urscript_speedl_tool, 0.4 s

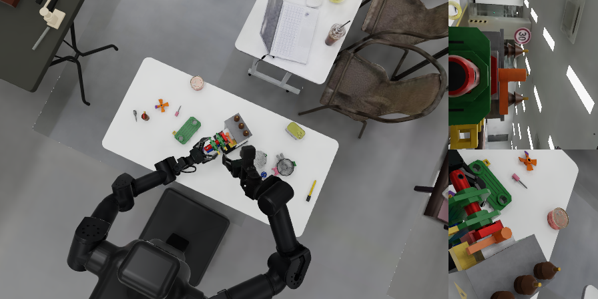R 37 1078 81, -32 74 59, 95 26 18, 69. L -47 1223 141, 82 -27 50, 52 1 -85, 76. Camera 1383, 0 100 10, 100 0 0

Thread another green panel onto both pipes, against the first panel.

speedl(in_tool([0.000, 0.000, 0.000, 0.00, 0.00, 0.00]), a=5) # right
rq_move(89) # right
speedl(in_tool([-0.008, 0.000, 0.022, 0.00, 0.00, 0.00]), a=5) # left
rq_move(99) # left
